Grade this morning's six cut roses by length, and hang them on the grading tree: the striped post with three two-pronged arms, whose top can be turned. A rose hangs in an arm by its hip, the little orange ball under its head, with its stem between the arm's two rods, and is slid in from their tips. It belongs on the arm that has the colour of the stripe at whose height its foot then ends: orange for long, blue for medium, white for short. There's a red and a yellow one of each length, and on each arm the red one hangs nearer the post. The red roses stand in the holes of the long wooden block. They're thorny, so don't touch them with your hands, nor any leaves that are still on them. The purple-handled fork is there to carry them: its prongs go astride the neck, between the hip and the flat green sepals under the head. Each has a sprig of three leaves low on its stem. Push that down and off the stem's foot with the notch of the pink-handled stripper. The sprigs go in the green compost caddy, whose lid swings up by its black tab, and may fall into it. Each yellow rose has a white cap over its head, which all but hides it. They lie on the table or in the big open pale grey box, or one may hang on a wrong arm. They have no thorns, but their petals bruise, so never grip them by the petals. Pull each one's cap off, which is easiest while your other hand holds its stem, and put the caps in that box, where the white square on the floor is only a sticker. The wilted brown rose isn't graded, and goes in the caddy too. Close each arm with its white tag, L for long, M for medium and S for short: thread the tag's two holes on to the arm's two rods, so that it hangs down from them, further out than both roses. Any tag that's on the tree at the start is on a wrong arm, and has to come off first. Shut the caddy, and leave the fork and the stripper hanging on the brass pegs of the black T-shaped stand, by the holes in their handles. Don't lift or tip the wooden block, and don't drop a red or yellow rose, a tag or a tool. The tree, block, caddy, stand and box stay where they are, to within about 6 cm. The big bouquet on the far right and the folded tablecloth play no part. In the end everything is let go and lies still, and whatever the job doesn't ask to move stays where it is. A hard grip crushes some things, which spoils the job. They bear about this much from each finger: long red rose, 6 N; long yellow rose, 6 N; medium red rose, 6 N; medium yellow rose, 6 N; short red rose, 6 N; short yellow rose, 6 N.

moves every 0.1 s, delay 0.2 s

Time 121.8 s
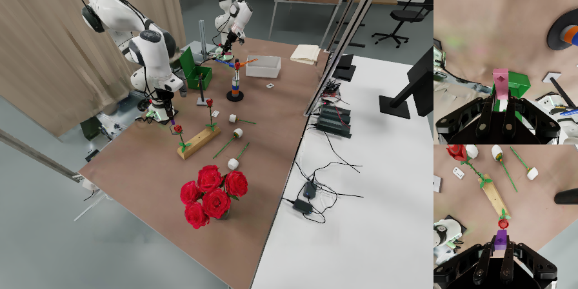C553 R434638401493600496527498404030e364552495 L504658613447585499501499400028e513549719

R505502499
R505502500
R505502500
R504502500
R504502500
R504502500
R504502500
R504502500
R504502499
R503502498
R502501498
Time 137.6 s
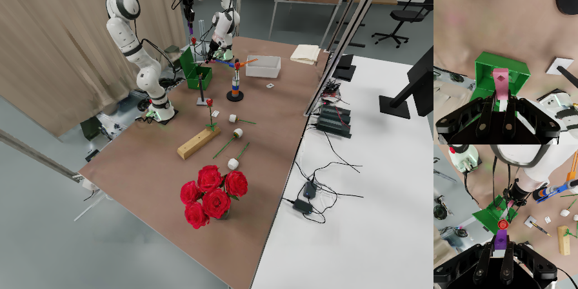C553 R446602599494600495551499414030e378551509 L469670601450587500501501400028e515551703

L497540501
L497537501
L498533501
L505523501
L513513501
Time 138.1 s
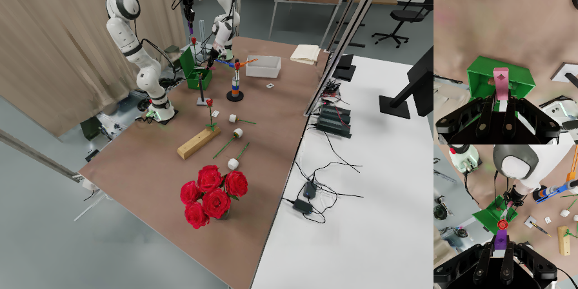C553 R446602599495600495551499414030e378551509 L469683601450587501501502400028e518553694

L521505501
L527501501497499499490
L531496503
L533492505
L528490508
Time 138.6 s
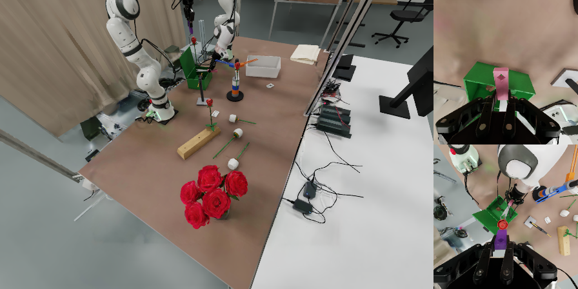C553 R446602599495600496551499414030e378551509 L474688600450587500502501400028e521555690

L523489509
L514489509
L508491510
L506492510
L505494510
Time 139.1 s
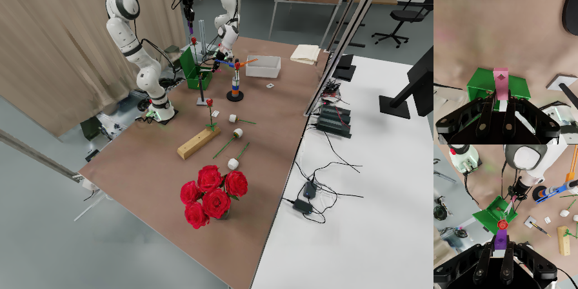C553 R446602599495600496551499414030e378551509 L482687599449586499503500400028e522554691

L505494510
L505494510
L505494510
L505494510
L505494510
L505495509
L505496508
L503498505
L501500503
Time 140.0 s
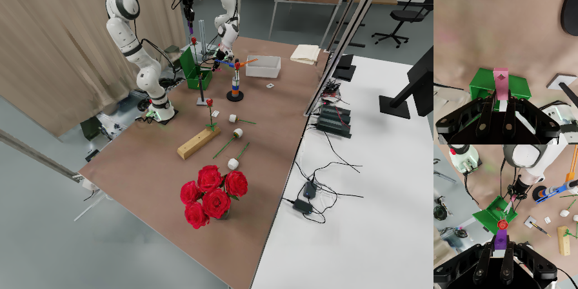C553 R446602599495600496551499414030e378551509 L482686601450587499502500400028e521554693

hold
hold
hold
hold
hold
L502496499
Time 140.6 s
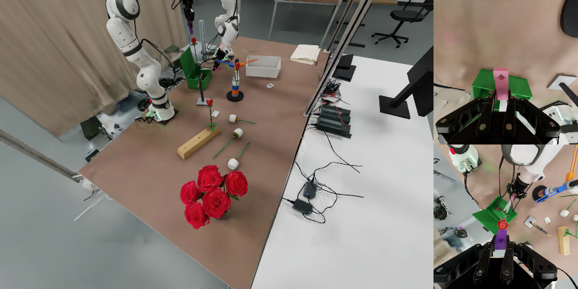C553 R446602598495600495551499414030e378551509 L483685602451587499502500400028e520553695

L506491499500499499490
L513479499500499497490
L520467500501499495490
L524463501501499494490
L525462500501499493490
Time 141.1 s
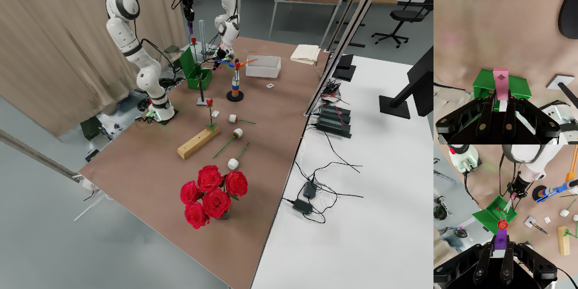C553 R446602598495600495551499414030e378551509 L485683602451587498502499400028e520552697

L526464506501498495490
L526467512502498498490
R505502498500498500490 L529467520502498501490
R509504495500496500490 L533467526502499502490
R523510485500490500490 L532470526
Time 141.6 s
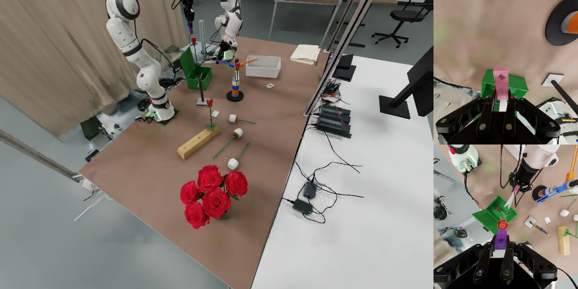C553 R446602598495600495551499414030e378551509 L493670604454589498501499400028e515550708

R535515477500486500490 L528473524500500502490
R548521469500481500490 L520481518
R556525466501479499490 L514487513
R557527467501478499490 L508493507
R555527469501478498490 L505497503
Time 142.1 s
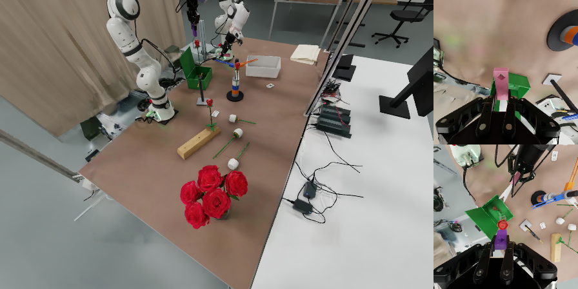C553 R455605591494600494564499423030e379551508 L502660612450587499502500400028e512549718

R546523475501481498490 L504499501
R538519480501483498490 L504499500
R530513485500488498490 L504499500
R526509488500492497490 L504499500
R524506490500496497490 L504499500
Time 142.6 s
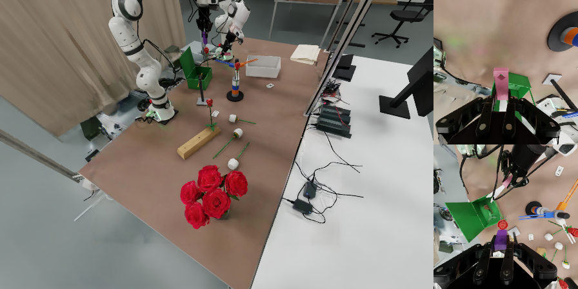C553 R473614578494600494580501441030e385550506 L503659614450587499502500400028e511549720

R523505491500497497490 L504499500
R521504492500498497490 L504499500
R519503494 L503499500
R514502497
R510501500
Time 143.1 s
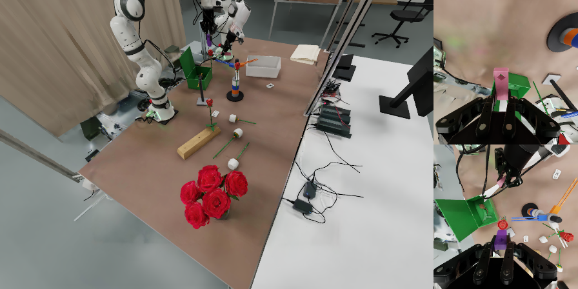C553 R480615573495600494583500444030e388550506 L504659614450587499502500400028e511549720

R508501502
R507500503
R507500503
R507500503
R507500503
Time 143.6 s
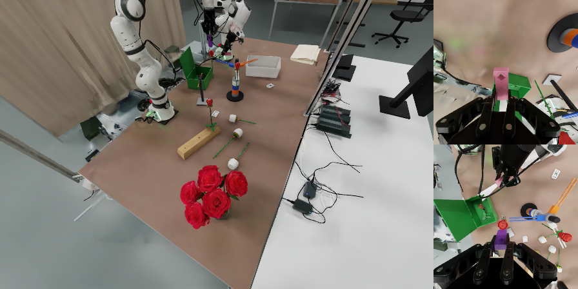C553 R482616572495600494583500444030e389550506 L504659614451587499501500400028e511549720

R507500503
R505501503
R503501503
R501501502
R500501502
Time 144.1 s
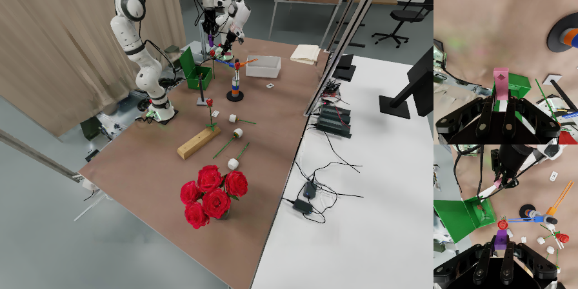C553 R483616572497600494583499445030e389550506 L504659614451587499501500400028e511549720

R499500502
R499500502
R499500502
R499500502
R499500502
R499500502
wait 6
R502501499
R504501498
R507502496
R510502494
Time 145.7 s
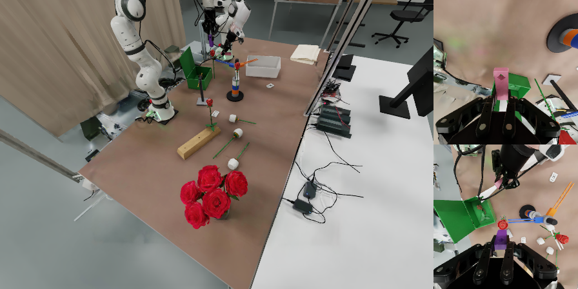C553 R483616573498600494584498445030e389550506 L504659614451587499502500400028e511549720

R512502492
R514501491
R515500491
R515499491
R514498492
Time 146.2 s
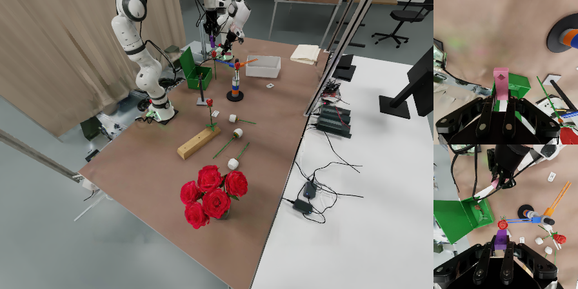C553 R486617571498600493583498445030e391550505 L504659614451587499502500400028e511549720

R512498492
R509498494
R506498496
R503498497
R502498498
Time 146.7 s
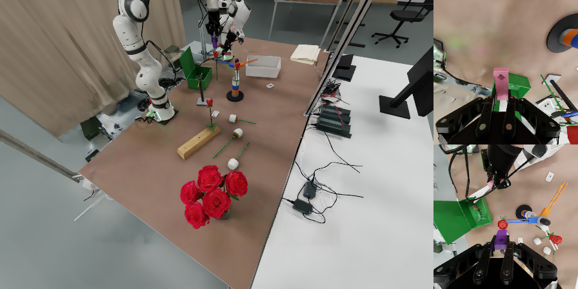C553 R490617569498600493583498445030e393550505 L504659614451587499502500400028e511549720

R502498498
R502498498
R502498498
R502498498
R502498498
R501499498
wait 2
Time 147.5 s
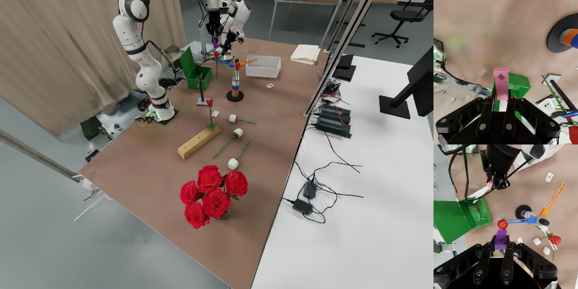C553 R491617568498600494584498445030e393550505 L504659614451587499502500400028e511549720

hold
R498500501
R498500501
R498500501
R498500501
R498500501
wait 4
R504500497
R509500493
R517500488
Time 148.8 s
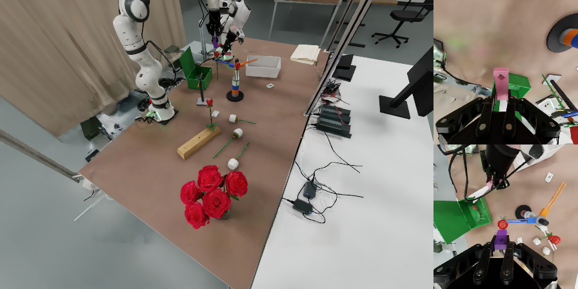C553 R491616568498600494584498445030e394550505 L504659614451587499502500400028e511549720

R523500484
R527500482
R529500481
R529500481
R529500481
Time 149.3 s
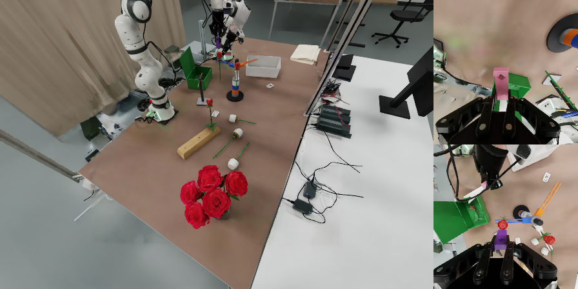C553 R497616564497600495583499445030e397551504 L504659614451587499502500400028e511549720

R525500483
R522501485
R515503490
R510505493
R506505495
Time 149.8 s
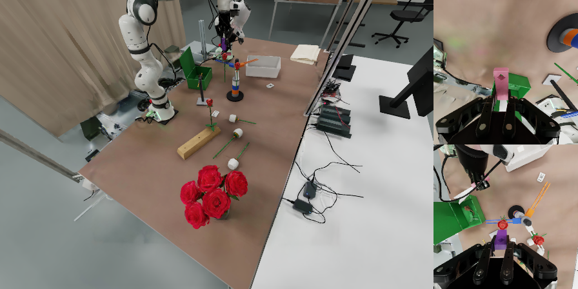C553 R507617558497600495583500445030e404552502 L504659614451587499502500400028e511549720

R503505496
R503503497
R503502497
R501502494
R499502492
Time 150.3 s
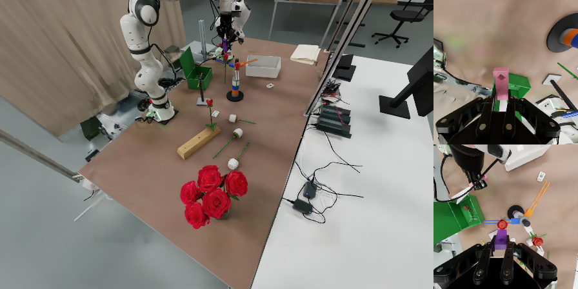C553 R508618557496600496583501445030e406552502 L504659614451587499502500400028e511549720

R496502488
R494502484
R490502481
R487502479
R482502476
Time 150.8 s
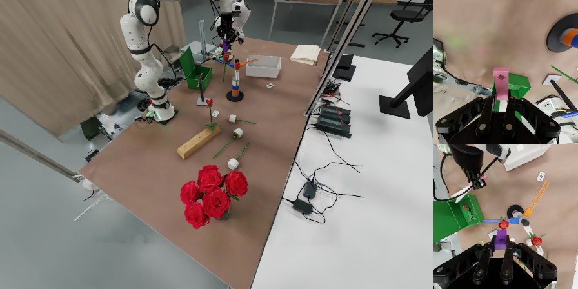C553 R508618556496600495584501445030e406552502 L504659614451587499502500400028e511549720

R479502474
R480502477
R482501480
R486501486
R490502491
